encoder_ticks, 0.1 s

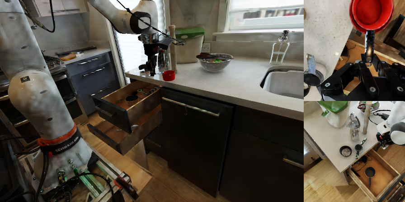R joints -12 2 10 -128 5 131 -121, 530 -7 68, 0 7 -100, -91 -41 -3, 18. Camera -64 -567 365, 61 61 -51, 65 -75 -13
1910,2072,2160,593,2110,3538,675,18

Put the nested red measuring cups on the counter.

1893,2136,2140,684,2077,3493,658,0
